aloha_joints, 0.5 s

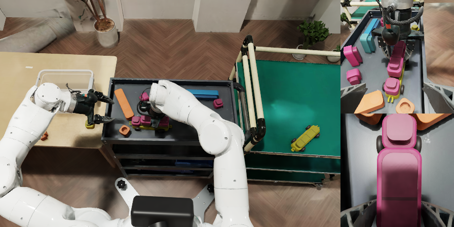R joints 15 -94 -44 -56 75 34 49, 501 64 153, 2 18 -98, 100 -3 1, 42. L joints -27 -23 39 -79 -66 0 -68, 466 239 298, 16 -77 -62, -99 -17 -4, 67. Camera 8 -3 1199, 45 0 -89, 4 -100 3
[-0.477, -0.400, 0.682, -1.380, -1.154, -0.004, -1.189, 0.90, 0.263, -1.637, -0.771, -0.978, 1.304, 0.595, 0.857, 0.56]

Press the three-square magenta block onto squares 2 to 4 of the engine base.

[-0.477, -0.400, 0.682, -1.380, -1.154, -0.004, -1.189, 0.90, 0.214, -1.650, -0.779, -0.952, 1.300, 0.580, 0.828, 0.00]
